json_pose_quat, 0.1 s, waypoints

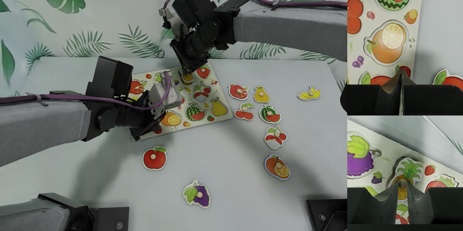R 415 53 37, 40 31 -86, 61 -79 0, 12. L 232 142 25, 22 -68 -70, -94 -33 2, 0. Camera 12 114 512, 46 -3 -89, -3 -100 2
{"right": {"position": [0.415, 0.053, 0.037], "rotation": [0.084, -0.914, -0.312, -0.248], "gripper": 0.012}, "left": {"position": [0.232, 0.142, 0.025], "rotation": [0.233, 0.752, -0.532, 0.312], "gripper": 0.000}}

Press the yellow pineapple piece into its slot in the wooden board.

{"right": {"position": [0.412, 0.054, 0.033], "rotation": [0.085, -0.913, -0.318, -0.243], "gripper": 0.000}, "left": {"position": [0.231, 0.146, 0.019], "rotation": [0.225, 0.763, -0.527, 0.299]}}
